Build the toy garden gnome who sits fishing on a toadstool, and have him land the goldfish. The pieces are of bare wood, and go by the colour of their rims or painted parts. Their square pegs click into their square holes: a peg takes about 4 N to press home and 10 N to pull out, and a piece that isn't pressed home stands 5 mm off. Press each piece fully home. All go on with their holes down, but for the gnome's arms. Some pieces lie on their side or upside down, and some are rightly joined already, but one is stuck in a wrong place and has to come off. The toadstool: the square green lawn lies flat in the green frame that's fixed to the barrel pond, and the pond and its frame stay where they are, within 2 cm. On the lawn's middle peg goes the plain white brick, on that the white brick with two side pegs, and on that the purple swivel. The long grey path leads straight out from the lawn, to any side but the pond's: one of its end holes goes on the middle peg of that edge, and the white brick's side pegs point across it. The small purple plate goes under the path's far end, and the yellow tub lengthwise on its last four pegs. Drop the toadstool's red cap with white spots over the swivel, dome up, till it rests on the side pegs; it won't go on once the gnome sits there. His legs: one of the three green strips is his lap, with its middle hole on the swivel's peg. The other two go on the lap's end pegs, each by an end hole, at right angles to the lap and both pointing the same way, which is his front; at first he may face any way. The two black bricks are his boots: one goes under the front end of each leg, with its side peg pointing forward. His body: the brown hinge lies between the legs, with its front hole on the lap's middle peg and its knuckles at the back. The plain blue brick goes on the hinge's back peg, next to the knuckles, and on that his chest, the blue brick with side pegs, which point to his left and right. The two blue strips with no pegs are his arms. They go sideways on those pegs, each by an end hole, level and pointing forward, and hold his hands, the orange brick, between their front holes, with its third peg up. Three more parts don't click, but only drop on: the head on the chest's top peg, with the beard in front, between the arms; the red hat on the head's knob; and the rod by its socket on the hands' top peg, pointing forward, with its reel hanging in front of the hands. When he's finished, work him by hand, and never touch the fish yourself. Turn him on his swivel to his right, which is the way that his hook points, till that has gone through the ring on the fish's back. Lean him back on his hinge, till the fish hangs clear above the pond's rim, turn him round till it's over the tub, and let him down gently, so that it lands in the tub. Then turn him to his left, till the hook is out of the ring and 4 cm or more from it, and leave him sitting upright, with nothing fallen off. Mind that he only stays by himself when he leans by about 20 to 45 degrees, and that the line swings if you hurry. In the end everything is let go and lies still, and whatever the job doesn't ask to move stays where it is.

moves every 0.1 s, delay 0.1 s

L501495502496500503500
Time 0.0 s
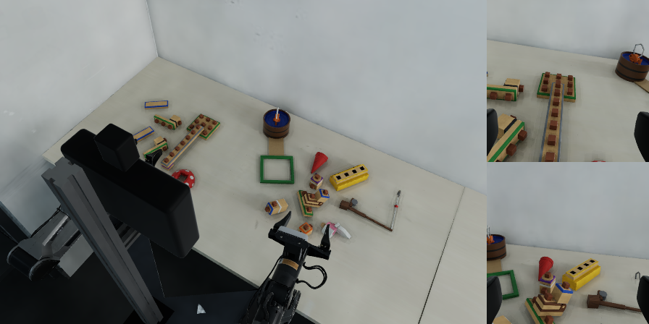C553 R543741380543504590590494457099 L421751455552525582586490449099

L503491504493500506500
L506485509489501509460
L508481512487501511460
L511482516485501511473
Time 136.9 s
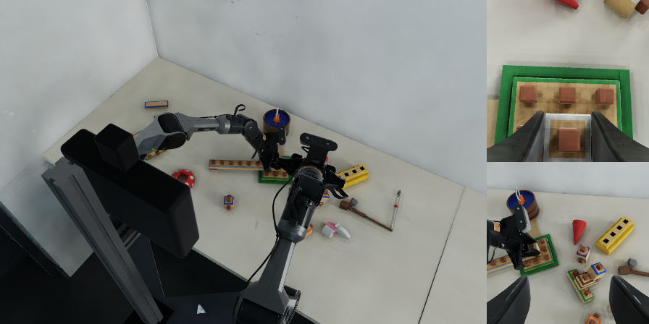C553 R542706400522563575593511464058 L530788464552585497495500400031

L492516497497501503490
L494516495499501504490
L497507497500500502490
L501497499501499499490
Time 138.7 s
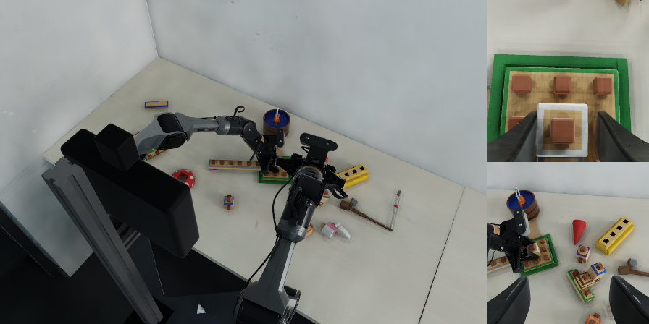C553 R542706400522563575593511464058 L528790463550587496494499400039

R506507511496502503500 L499486504
R511515523492504506500 L493480505
R512518525492504506500 L492478504
R512521524491505506500 L488468503
R512522524491505506500 L483461502500498498500
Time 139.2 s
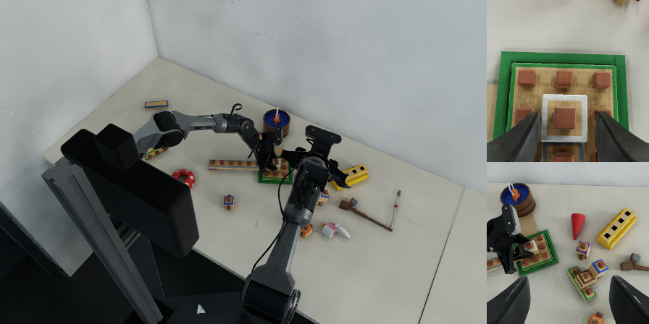C553 R545710407520569569591513461058 L526786463551586497494500400039

R512520525491505506500 L479458501
R511523524491505505500 L478456503500497498519
R510525523491505504500 L477456504500495497519
R510525523491506504500 L477457504500494496510
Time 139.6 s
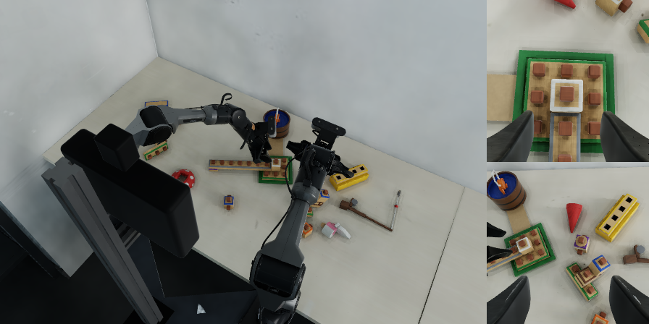C553 R549718416519577561588515455058 L520774464552585499496501400052

R508517515494504503500 L484469503500496497500
R507517514494504503500 L484470502500495497500
R507520516493504502500 L480467502500494497500
R508525519491505503500 L476462502500492496500
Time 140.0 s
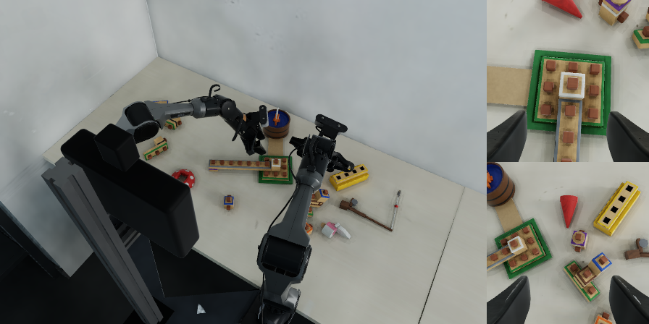C553 R551724422518582554585514450058 L514763466555583502501502400057

R506519513493504502500 L483470503500494496500
R505520512494504502500 L482470502501494496500
R505522513494504502500 L478469501501493495500
R506527517492505502500 L474463501500492494500
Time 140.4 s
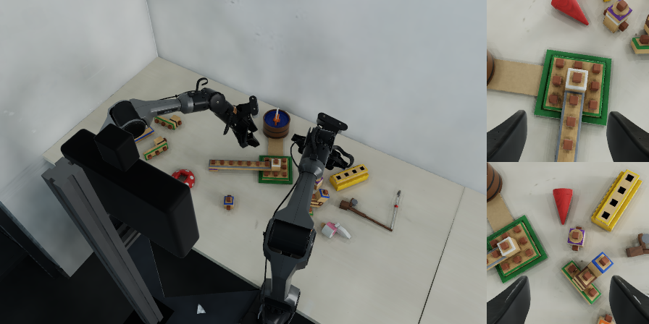C553 R553732427518586547583513445058 L508754466558581506508502400057

R505520512494503501500 L482470502501494495500
R504520511494503501500 L481470502501493495500
R504523512494504501500 L477470501500492494500
R505528515493505501500 L471466500500490493500
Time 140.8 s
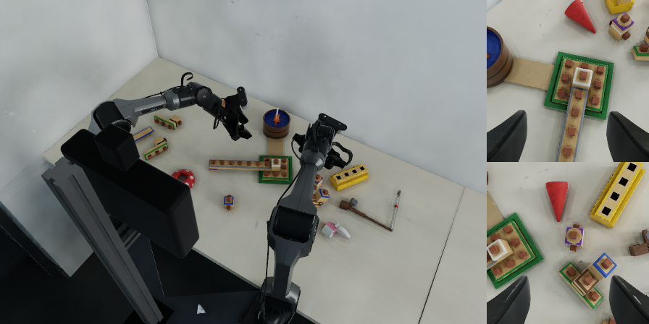C553 R555739432518590540580511442058 L501744467561578512515503401057

R504521510494504501500 L480473500501493494500
R504521509495503501500 L479473500501492494500
R504524510495503500500 L475472499501491493500
R504530512493504500500 L470467499501490492500
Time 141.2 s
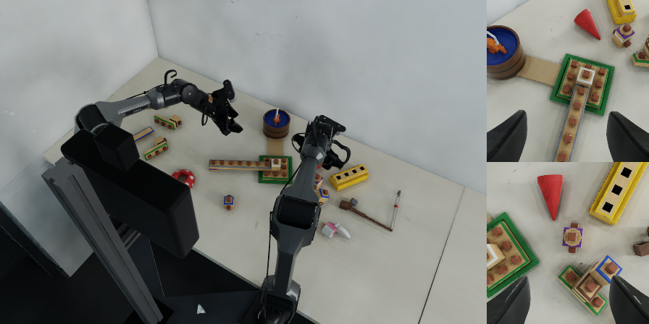C553 R556748436517593534578508438058 L494736466564575517524502403057

R503521510495503500500 L479473500501492493500
R503521510496503500500 L478474499502492492500
R504523510496503500500 L473475497501491492500
R504530511495504500500 L467471496501489490500
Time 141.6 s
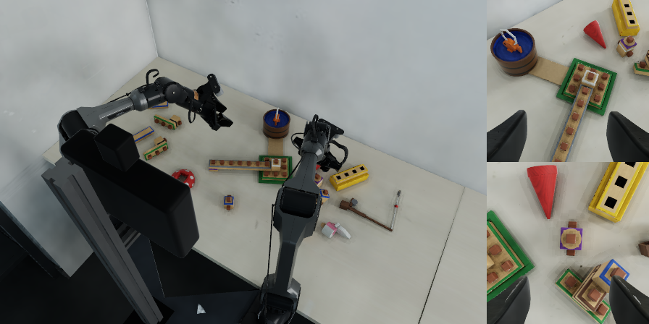C553 R556756439517595527576505435058 L485728465567570524532501405057

R503522508496503499500 L477475499502491492500
R503520507497502499500 L477476498502491491500
R503519508498502499500 L473477497502490490500
R504521509 L469476495502490489500
